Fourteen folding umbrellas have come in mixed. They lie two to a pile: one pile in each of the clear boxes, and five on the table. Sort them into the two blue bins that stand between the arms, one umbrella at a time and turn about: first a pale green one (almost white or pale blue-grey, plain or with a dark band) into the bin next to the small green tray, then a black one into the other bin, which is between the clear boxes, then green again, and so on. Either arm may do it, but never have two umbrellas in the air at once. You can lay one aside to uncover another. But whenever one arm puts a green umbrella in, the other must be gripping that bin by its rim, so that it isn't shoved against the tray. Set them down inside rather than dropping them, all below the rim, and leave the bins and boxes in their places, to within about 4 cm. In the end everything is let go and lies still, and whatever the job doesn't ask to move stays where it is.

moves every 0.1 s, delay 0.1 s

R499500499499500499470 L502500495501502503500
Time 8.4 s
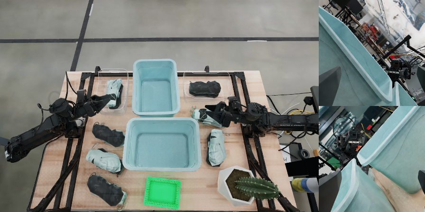C566 R548687330403501525518571568080 L440679342591492540520424438081

R498501497497500498470 L504500491503504506500
R497499496496500497480 L504502488504505508500
R497501497496500496500 L505504486504506509500
R498499497497500497500 L504503488503505508500
R498500496496500497500 L503503488504505507500
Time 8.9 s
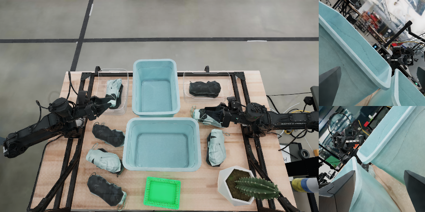C566 R547686329403506525521574564050 L442679336595501532523430432081

R498502496496500497500 L502503486504506508500
R498500496496500497500 L502503485504507509500
R498501497497500497500 L501502489503505507500
R498500496496500497500 L501503489503505507500
R498501495495500496500 L501504488504506508500
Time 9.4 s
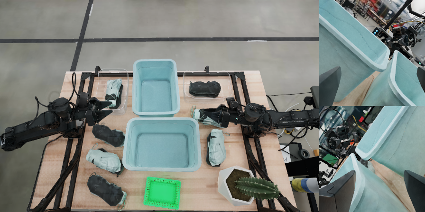C566 R546686327404512524524577559050 L442681330597511523525438426081

R498500494495500496500 L500504486505507509500
R498500495496500497500 L500503489503505507500
R498501495496500496500 L499503489503505507500
R498500494495500496500 L499504488504506508500
R498500493494500495500 L499505486505507509500
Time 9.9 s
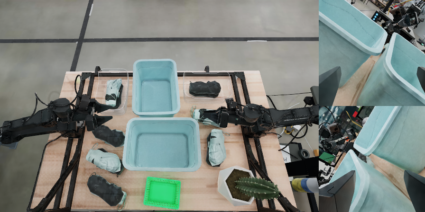C566 R545686324405520523529580552050 L442683324596523513524447419081

R499500495496500497500 L499504491504505506500
R499500495496500496500 L498504491503505506500
R498500494495500496500 L498505489504506508500
R498499492494501495500 L497506486505508510500
R499501495497501496500 L498504491503505507500
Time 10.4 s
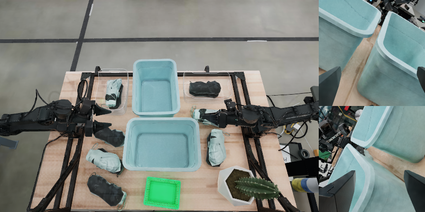C566 R544686321406528521535582545050 L442685318594535505521456413081

R499500494497500497500 L498504491503505507500
R499501494495500496500 L497505489504506508500
R499500490494500495500 L496505486505508509500
R500501494496500496500 L498504492503505506500
R499499494497501497500 L497504492504505506500
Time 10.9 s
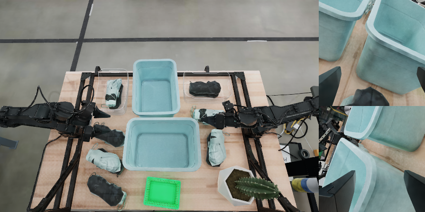C566 R544687318409537519542583538050 L440686312589546497516464408081

R499500493496501496500 L496505489505507508500
R499500490494501494500 L495506486505508510500
R499499490493500495500 L495505487505508509500
R500500489494500495500 L495505487505509509500
R500500490494501494500 L495507488505508510500
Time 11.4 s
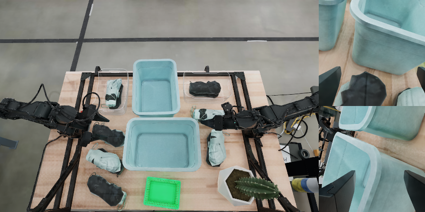C566 R543686314412546516548582530050 L438689306580559491508473404081

R500500489494501494500 L494506487505508509500
R500499490494501495500 L494506486505508509500
R500499489495501495500 L494506488506508509500
R500500488494501495500 L494506488506508509500
R500500488494501495500 L494506487505508509500
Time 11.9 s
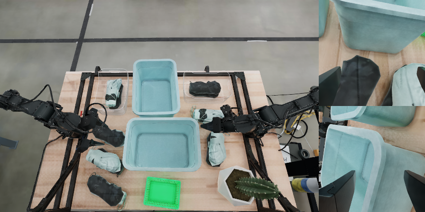C566 R543686308417555513556580521050 L435692300568572486498482402081

R501499489494501494500 L493505487505508509500
R501499492497500496500 L496503493503505506500
R501500492497501496500 L496503493504505506500
R500501491496501496500 L494506491505507508500
R500499488494501496500 L493506487505508509500
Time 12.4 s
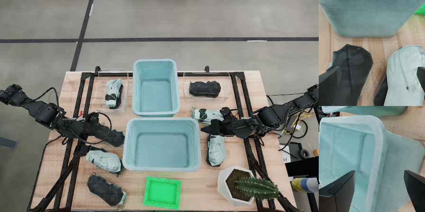C566 R543685304422561510562577514050 L433694295557581484488489401081

R501501493497501497500 L495504492504505506500
R501500493497501497500 L496503492504505505500
R501500493497501496500 L494505491504506507500
R501500492496501496500 L494504489504507507500
R501500493497500497500 L494503490504506506500
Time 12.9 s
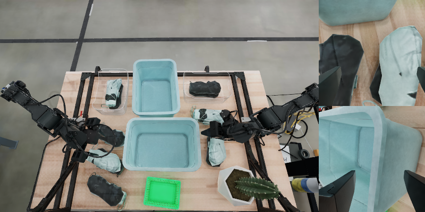C566 R543685300425566508566574507050 L430697290544589485479495402081

R501501494498500497500 L495503492504505505500
R501500494498500498500 L496503493503504505500
R501500495498500498500 L496503494503504505500
R500500496498500498500 L496503494503504504500
R501501496 L497502494502503504500
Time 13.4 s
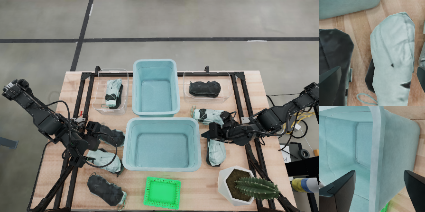C566 R543684298428569505569572504050 L428698286536593487471498404081

R501501496499500498500 L498502495502503504500
R501501497 L498501497502502503500
R500501498499501499500 L497501497501502502500
R500500498 L498501496501502502500
R501501497499500498500 L498502495502503503500
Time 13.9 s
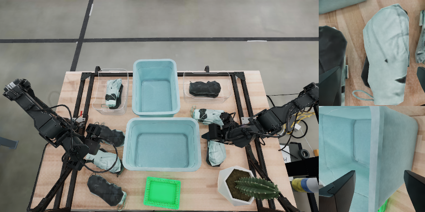C566 R543684296429570505570571502050 L427699284531594488467499406081

R501501497 L498501496502502503500
R500500497498500499500 L497501496502502502500
R500500497 L497501496501502502500
R501501498499500499500 L498502497501502502500
R501500497499500498500 L498502497502502503500
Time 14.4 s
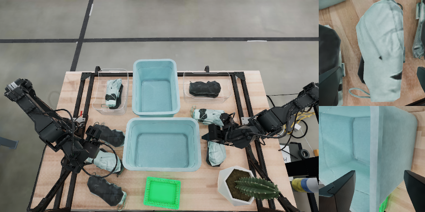C566 R543684295430571503571570501050 L426700282527596490464500407081

R500501497 L499501496502502503500
R501501497499501498500 L497502496502503503500
R501501498 L498502498
L499501499
hold
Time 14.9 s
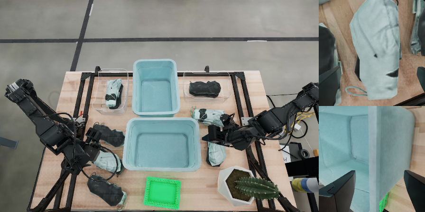C566 R544684294431573503573569499050 L425700280523597491460501408081

hold
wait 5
R497502499 L501507500
R494505500 L502512499
R493507499500499500500 L502515498500501500500
R493507499 L502515499
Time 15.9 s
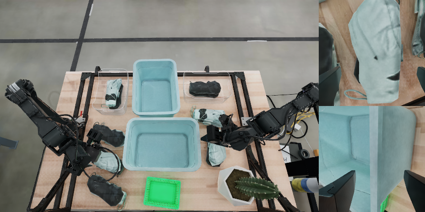C566 R542685294431573503573569499050 L426704280523597491460501408081

R493506499 L502516499500502501500
R494505500 L502513499
R494506500 L501512499
R494508500 L501513499
R493509500 L502515499
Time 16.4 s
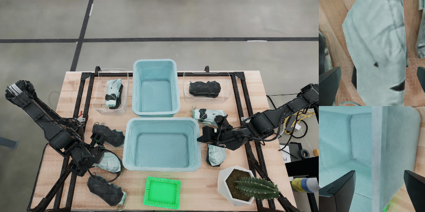C566 R539688294431573503573569500050 L427711280522597491458501409081

R493508500 L502515499
R493508500 L501516500
R497506500 L501510500
R496506500 L500510500
R494508500 L501512499
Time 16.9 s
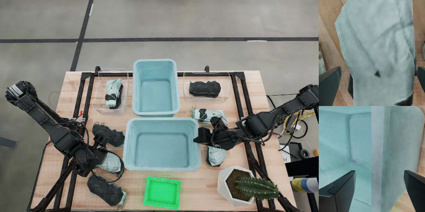C566 R536691294431573503573569500050 L427717280522597491459501409081

R495505500 L501510499
R499503501500500500460 L499505500500500500460
R500500500500500500460 L499501501500500500460
R500500500500500500462 L500500500500500500460
R500500500499500500481 L500500500500500500460
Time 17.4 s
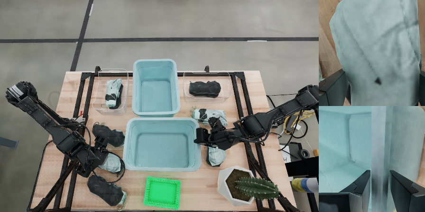C566 R534692294431572503572569499016 L428719279522597491459501409061

R501501500500500500485 L499495501500500500460
R501501500500500500485 L499489501500500500460
R501502500500500499485 L498486501500500500460
L499485500
L499484501
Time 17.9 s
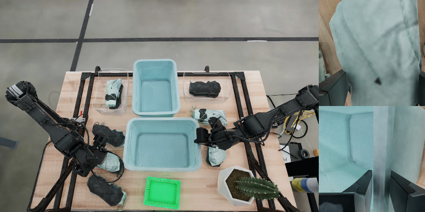C566 R534692294431572503572569499016 L427715280522597491458501409060

L499484500
L499484501
L499489500
L500489501499501499490
L501487500499503498490
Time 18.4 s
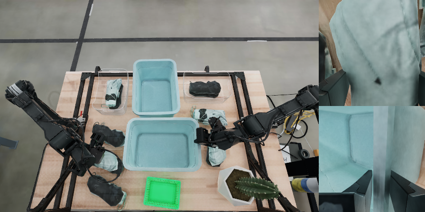C566 R534692294431572503572569499016 L426709280522597491458501409060

L502484501500503498490
L502484501500503498490
L502484502500503498490
L502484502500503498490
L502484502500503498490
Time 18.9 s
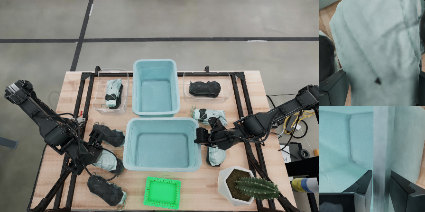C566 R534692294431572503572569499016 L427701281524597490453502412060

L502488501
L503489501500503499490
L505487501500504498490
L505486501500505498490
L504487502501504498490
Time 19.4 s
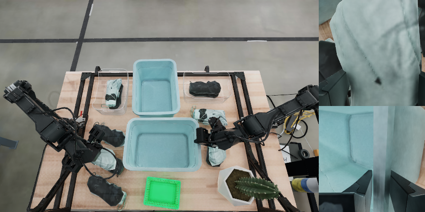C566 R534692294431572503572569499016 L429695281526596489448504415060

L504489502501503498490
L503490501500504498490
L503491501500503499490
L503492500500503499490
L503492501
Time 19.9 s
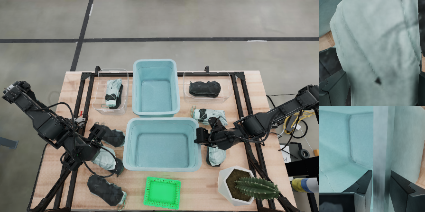C566 R534692294431572503572569499016 L431690282527595488444506417060

L502495501
L502495500500501499490
L502496500500502499490
L504495501
L504496501500502499490
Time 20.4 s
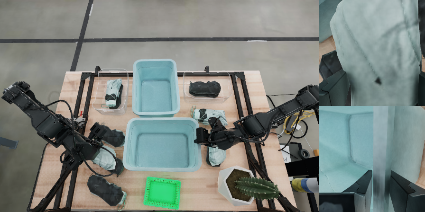C566 R534692294431572503572569499016 L432688282528595488442507419060

L503496500
L503496501500502499490
L503496501500502499490
L504495500
L503495500500502499490
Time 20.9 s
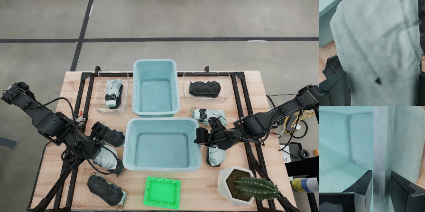C566 R534692294431572503572569499016 L434686283529595487440508421060

L503495501
L503496501501502499490
L503495500
L502497500
hold
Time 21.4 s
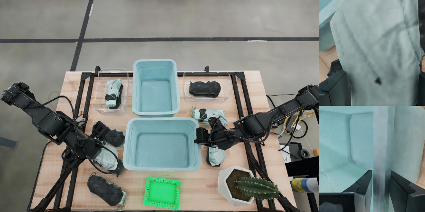C566 R534692294431572503572569499016 L435684283529595487438509422060

hold
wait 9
L506496501500502498490
L511493502500504497490
L513493502501504498490
L512493502501505498490
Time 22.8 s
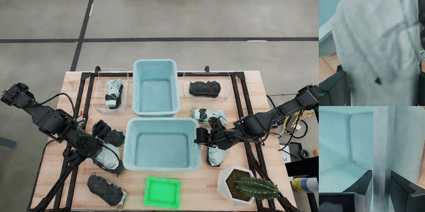C566 R534692294431572503572569499016 L439682284532594487435511425060

L508495501501503499490
L509497501501503499490
L512497502501503499490
L514497503501504499490
L514497502501504499490
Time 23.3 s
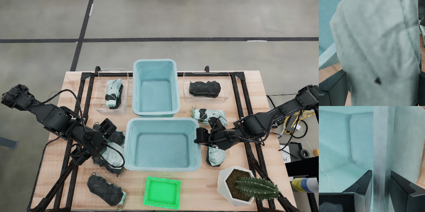C566 R534692294431572503572569499016 L444680285533593486431514429060

L514497502501504499490
L514496503501504498490
L512497502501504498490
L512498502501504499490
L513499502502504499490
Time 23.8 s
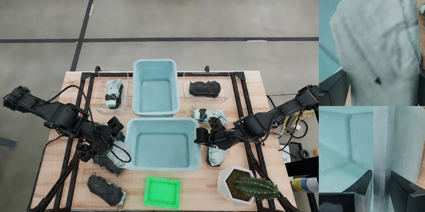C566 R534692294431572503572569499016 L451678286535593485427517434060

L515499503502503499490
L515499503501504498490
L515498503501504498490
L514499503501504499490
L514499502501504499490
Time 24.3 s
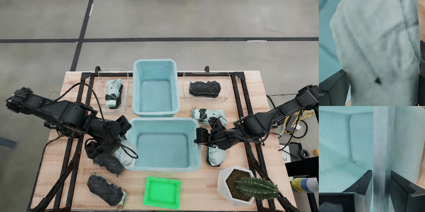C566 R534692294431572503572569499016 L458677288536592485423520439060

L514499503501503499490
L514500503501504498490
L515501503501504498490
L515502503501504499490
L514501502501504499490
